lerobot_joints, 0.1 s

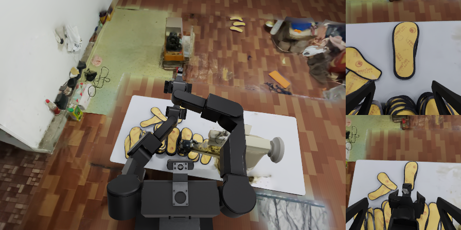R joints -87 6 83 -77 -76 -76 68, 594 -4 377, 55 -1 -84, -10 -99 -6, 99. L joints 43 1 -46 67 26 31 -68, 580 -9 142, 51 -12 -85, -19 -98 3, 83. Camera -120 41 1312, 50 -2 -86, 0 -100 2
{"right_j1.pos": -86.9, "right_j2.pos": 6.4, "right_j3.pos": 83.1, "right_j4.pos": -77.4, "right_j5.pos": -75.7, "right_j6.pos": -76.2, "right_j7.pos": 67.9, "right_grip.pos": 99, "left_j1.pos": 43.2, "left_j2.pos": 0.6, "left_j3.pos": -46.0, "left_j4.pos": 66.5, "left_j5.pos": 26.0, "left_j6.pos": 31.2, "left_j7.pos": -67.6, "left_grip.pos": 83}

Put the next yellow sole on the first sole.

{"right_j1.pos": -86.9, "right_j2.pos": 6.4, "right_j3.pos": 83.1, "right_j4.pos": -77.4, "right_j5.pos": -75.7, "right_j6.pos": -76.2, "right_j7.pos": 67.9, "right_grip.pos": 100, "left_j1.pos": 42.8, "left_j2.pos": 0.2, "left_j3.pos": -46.3, "left_j4.pos": 66.8, "left_j5.pos": 25.7, "left_j6.pos": 31.3, "left_j7.pos": -67.7, "left_grip.pos": 85}
